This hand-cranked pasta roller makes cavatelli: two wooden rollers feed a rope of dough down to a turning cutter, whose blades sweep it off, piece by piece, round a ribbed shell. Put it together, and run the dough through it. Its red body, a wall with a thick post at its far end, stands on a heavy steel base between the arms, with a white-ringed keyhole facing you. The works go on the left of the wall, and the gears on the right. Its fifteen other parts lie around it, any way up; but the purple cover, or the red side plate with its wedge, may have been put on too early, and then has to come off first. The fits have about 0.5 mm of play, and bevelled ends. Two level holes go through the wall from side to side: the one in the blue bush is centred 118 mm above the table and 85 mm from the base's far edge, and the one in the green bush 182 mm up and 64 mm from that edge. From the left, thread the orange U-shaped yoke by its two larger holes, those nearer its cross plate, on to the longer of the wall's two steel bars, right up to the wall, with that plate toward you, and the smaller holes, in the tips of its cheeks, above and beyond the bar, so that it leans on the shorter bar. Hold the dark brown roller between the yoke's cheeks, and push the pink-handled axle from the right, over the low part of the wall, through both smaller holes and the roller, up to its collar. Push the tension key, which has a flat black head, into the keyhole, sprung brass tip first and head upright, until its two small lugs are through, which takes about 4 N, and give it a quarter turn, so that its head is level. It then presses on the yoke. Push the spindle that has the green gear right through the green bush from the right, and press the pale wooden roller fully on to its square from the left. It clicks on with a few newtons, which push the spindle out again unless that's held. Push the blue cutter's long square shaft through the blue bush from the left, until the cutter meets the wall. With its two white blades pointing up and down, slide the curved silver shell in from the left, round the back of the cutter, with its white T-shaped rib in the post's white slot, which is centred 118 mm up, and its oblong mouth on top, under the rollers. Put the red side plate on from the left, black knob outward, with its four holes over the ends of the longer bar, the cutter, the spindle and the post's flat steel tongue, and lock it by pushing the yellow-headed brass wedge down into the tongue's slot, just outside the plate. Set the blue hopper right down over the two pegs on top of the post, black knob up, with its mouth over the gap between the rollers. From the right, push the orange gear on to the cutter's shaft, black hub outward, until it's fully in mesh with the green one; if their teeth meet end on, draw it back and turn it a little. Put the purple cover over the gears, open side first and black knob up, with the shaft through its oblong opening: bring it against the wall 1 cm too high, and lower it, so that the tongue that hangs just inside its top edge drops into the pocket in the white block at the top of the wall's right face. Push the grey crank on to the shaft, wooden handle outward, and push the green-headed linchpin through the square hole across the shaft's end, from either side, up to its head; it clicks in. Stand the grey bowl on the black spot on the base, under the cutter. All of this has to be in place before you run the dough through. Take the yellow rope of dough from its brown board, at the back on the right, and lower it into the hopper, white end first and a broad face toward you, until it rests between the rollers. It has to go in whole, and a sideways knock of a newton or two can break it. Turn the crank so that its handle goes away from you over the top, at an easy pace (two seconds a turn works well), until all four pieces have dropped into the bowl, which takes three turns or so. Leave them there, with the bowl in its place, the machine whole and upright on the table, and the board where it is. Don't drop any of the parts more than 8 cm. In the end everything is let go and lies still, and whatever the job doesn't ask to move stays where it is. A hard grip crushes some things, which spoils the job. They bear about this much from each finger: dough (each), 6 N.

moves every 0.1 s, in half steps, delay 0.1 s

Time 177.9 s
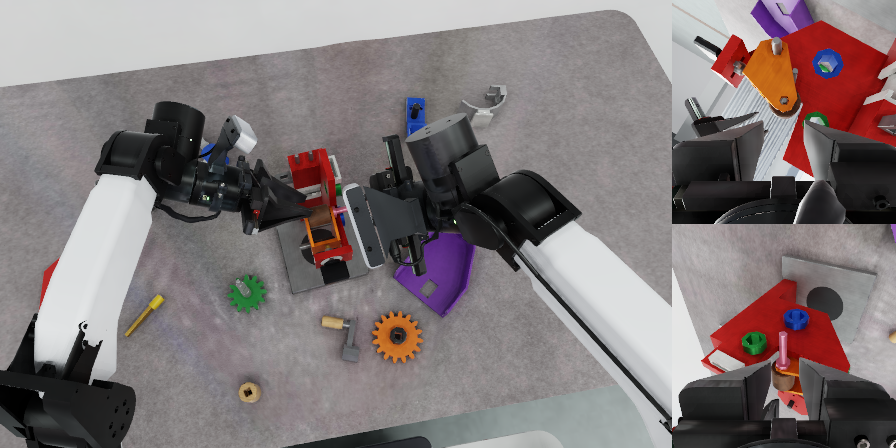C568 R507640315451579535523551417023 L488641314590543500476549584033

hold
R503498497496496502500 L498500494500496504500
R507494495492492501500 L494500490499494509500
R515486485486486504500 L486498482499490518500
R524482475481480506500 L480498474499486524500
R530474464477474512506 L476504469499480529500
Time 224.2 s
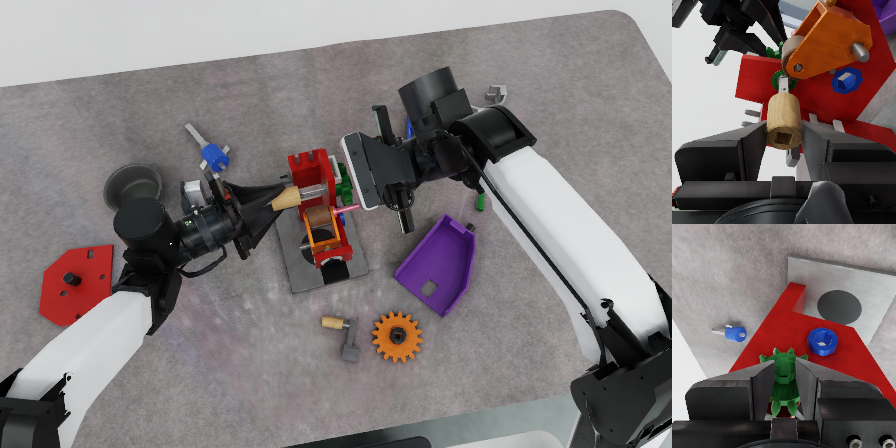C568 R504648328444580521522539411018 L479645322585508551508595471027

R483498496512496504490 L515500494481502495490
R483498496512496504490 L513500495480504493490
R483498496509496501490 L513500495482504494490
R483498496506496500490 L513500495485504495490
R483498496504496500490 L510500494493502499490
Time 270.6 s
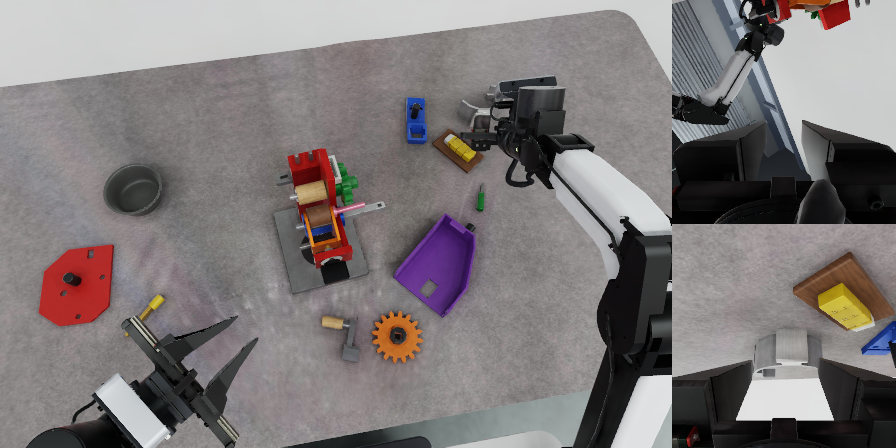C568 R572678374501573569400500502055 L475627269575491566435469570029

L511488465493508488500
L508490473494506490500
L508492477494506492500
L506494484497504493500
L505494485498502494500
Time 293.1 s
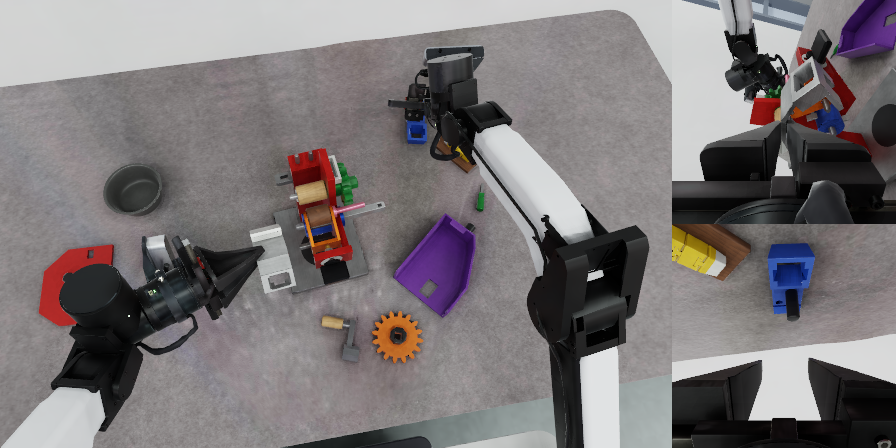C568 R541668383500567574400494506038 L473639299583515554502596471005

R501512502 L487532551461506479495
R503510501 L485538554459506480495
R501508502 L493524529473506487495
R501506502 L493522529476506488495
L494524537475508487495
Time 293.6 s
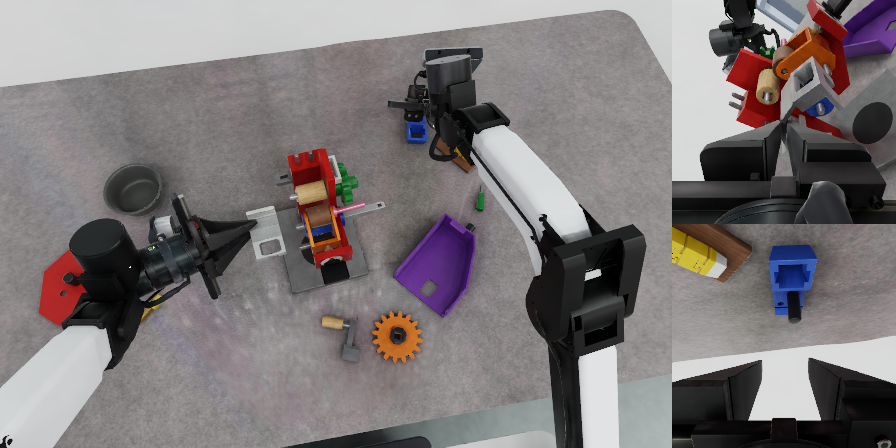C568 R541669383501567574400495506038 L469646312585518549513584447005

L491528536473504487495
L500524526476506488495
L507516523481508491495
L508516520484506492495
L508512508489504494495
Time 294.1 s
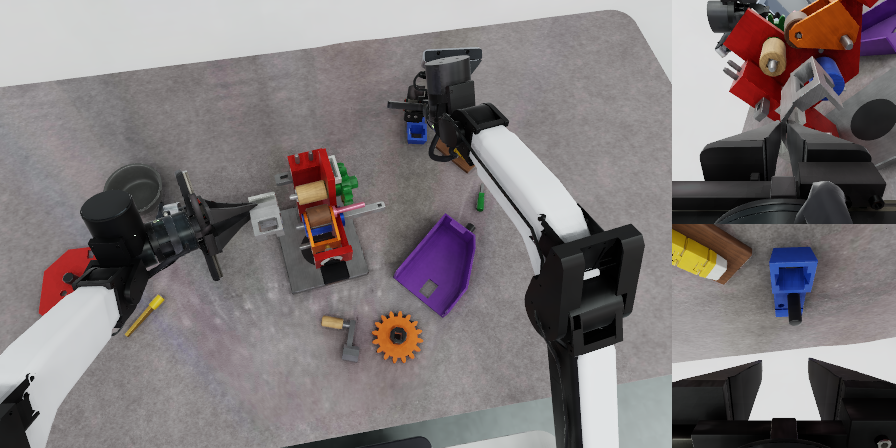C568 R541669383502567574400495506038 L468652321587519546518573434005

L514506503494504496495
L520500502497506497495
L521500504497504497495
L519502503
L514502503
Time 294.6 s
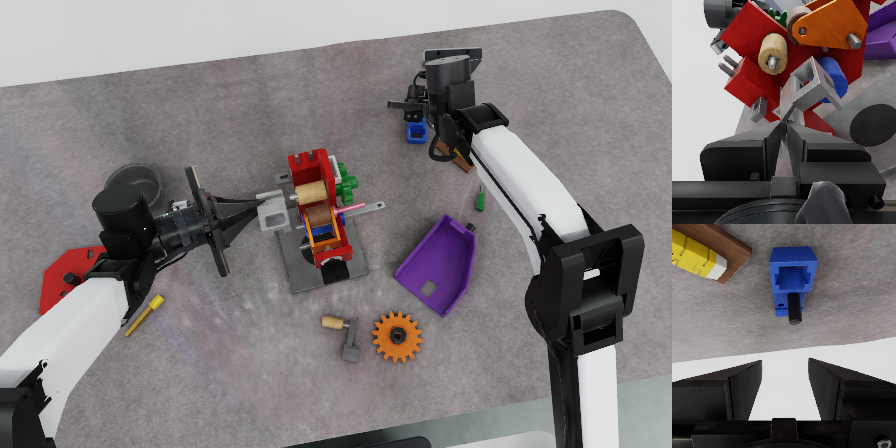C568 R541669383502567574400495506038 L471653323588519544519570431005

L516500502
L517498504
L513500501
L506500500
hold
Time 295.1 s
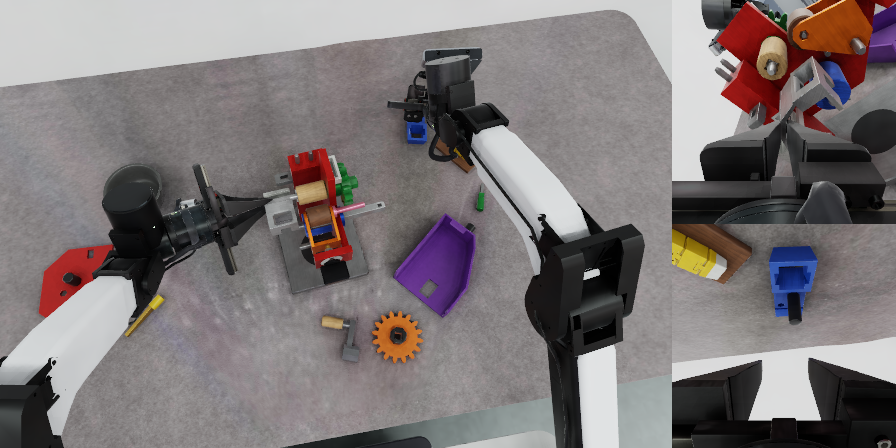C568 R541669383502567574400495506038 L473653324588519544519570431005

L504502498
L504502498
L504502498
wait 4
L504498500
L508500503
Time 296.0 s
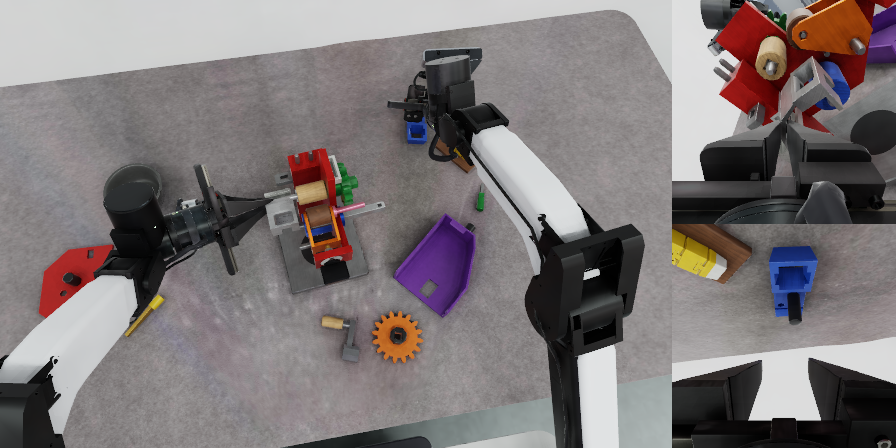C568 R541669383502567574400495506038 L473653324588519543519569430005

L510500504
L510500504
L509500507
L511500506
L510500504
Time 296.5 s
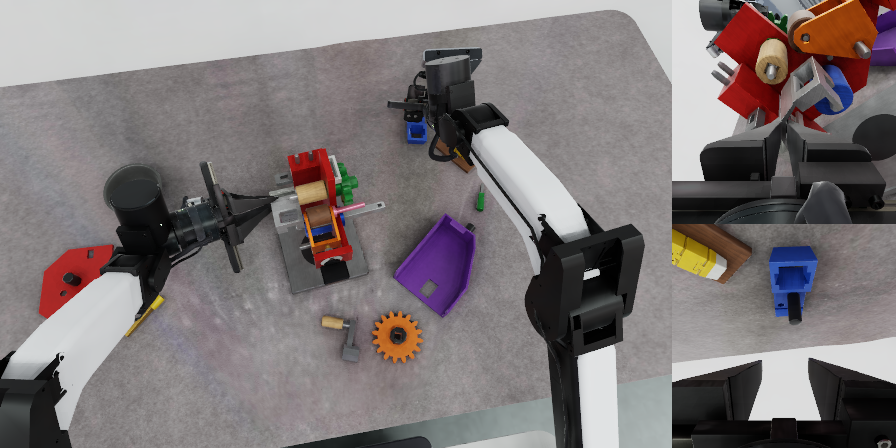C568 R541669383502567574400495506038 L476653325588519543519569430005

L510500502
L504498500
L503500501
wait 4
L504498500
L512498502
L514498503
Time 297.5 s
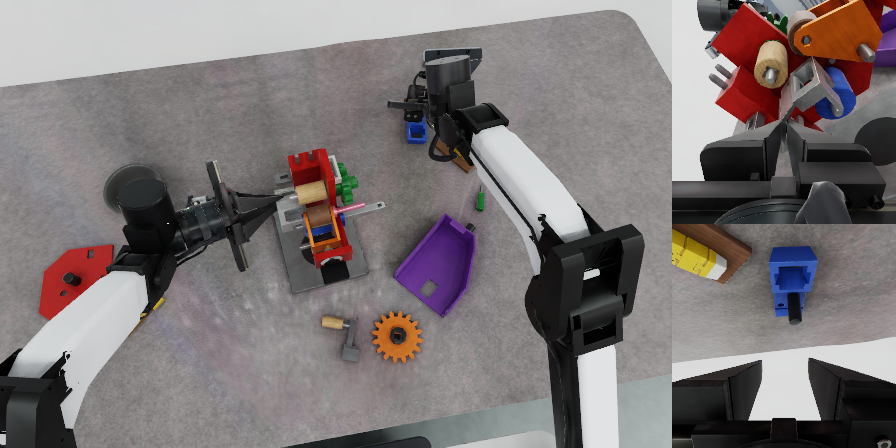C568 R541669383502567574400495506038 L477653325588519543519569430005

L515498505
L514498503
L514498503
L513498501
L509498501
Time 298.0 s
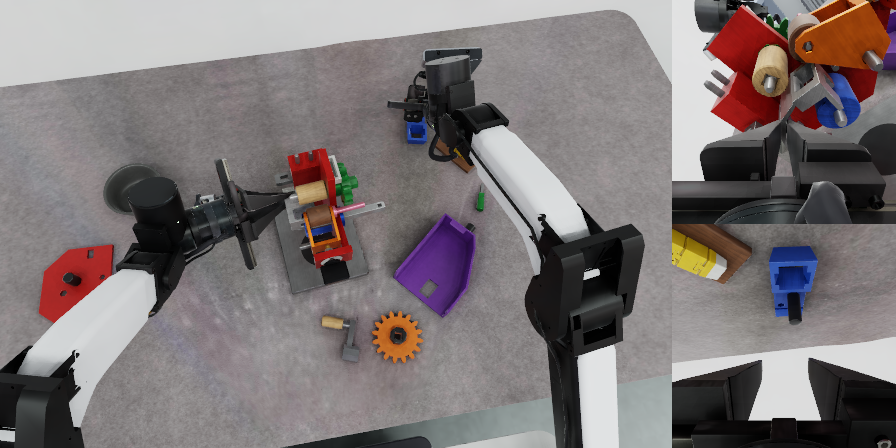C568 R541669383502567574400495506038 L480653326588520544519569430005

L504498500
hold
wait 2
L507498501
L514498503
L512498502
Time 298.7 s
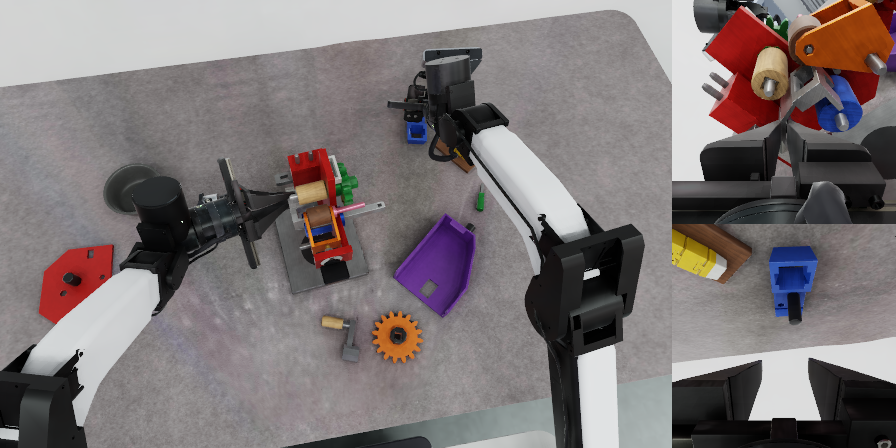C568 R541669383502567574400495506038 L482653326588520544519569430005

L512498502
L512498504
L516498502
L513498501
L512498502
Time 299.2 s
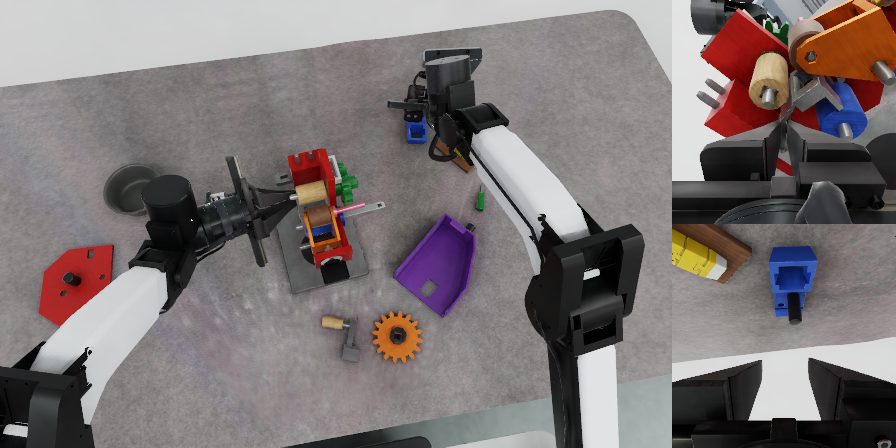C568 R541669383502567574400495506038 L484653327588520544520569430005

L509498501
L506498500
L506498500
L506498500
L506498500
L506498500
L504498500
L504500500
L504500498
L504500498
L504500498
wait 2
L504500500
L506498500502502499495
L508498499
L512498497
L512498497
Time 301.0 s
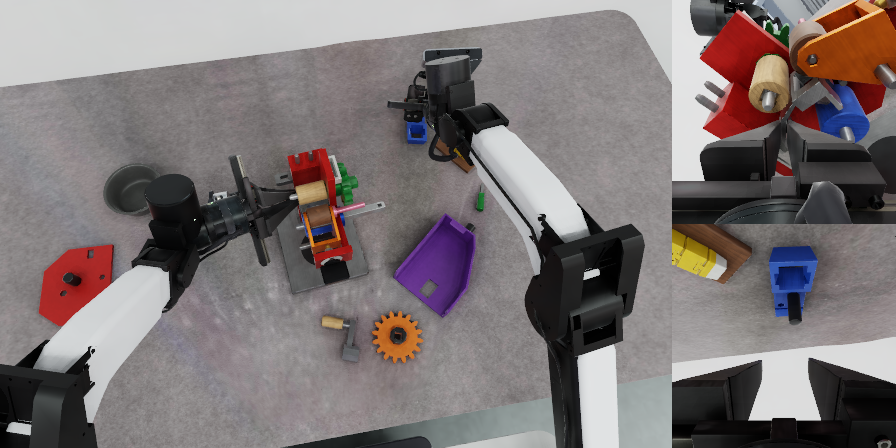C568 R541669383502567574400495506038 L485653327588519544520569430005

L514498496
L514498496
L512498497
L512498497
L514498496
L514498496
L512498497
L512498497
L512498497
L514498496
L514498496
L512498497
L512498497
L514498496
L506498500
L498502501500498500495
L498500501500498500514
L501500502500498500513
L498502501500498500509
L487508501
L486508502
L486510502494498500500
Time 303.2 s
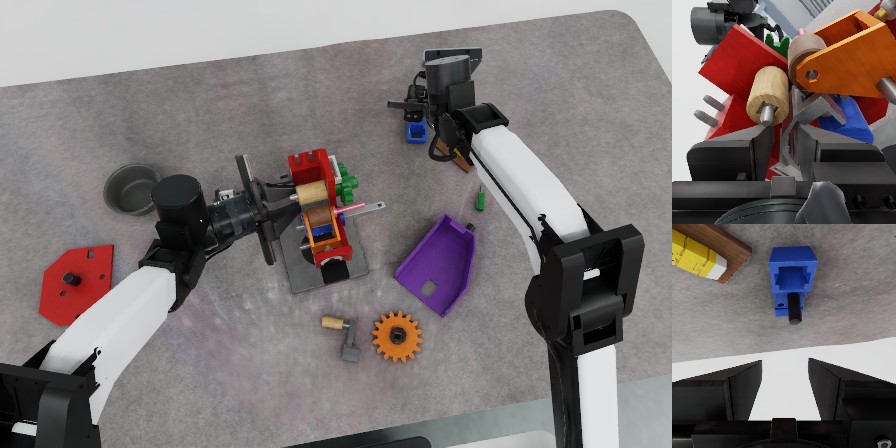C568 R541669383502567574400495506038 L488652327588518544519571432017

L486508497
L484508498
L478504494
L470500491
L468500490
